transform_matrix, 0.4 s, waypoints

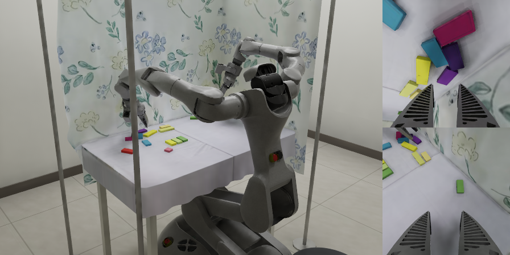R 604 -367 131, 28 32 -91, 76 -65 0, 70. L 748 69 47, 33 -48 -81, 83 56 0, 57. Camera -963 1163 765, 72 -61 -34, -65 -76 0
right matrix: 0.593 0.756 0.276 0.604 0.686 -0.654 0.318 -0.367 0.421 0.001 -0.907 0.131; gripper: 0.070
left matrix: -0.456 0.826 0.332 0.748 0.671 0.564 -0.482 0.069 -0.585 0.003 -0.811 0.047; gripper: 0.057

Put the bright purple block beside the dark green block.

right matrix: 0.594 0.756 0.277 0.604 0.686 -0.655 0.318 -0.367 0.421 0.001 -0.907 0.131; gripper: 0.071
left matrix: -0.460 0.824 0.330 0.748 0.669 0.566 -0.481 0.072 -0.584 -0.001 -0.812 0.024; gripper: 0.058
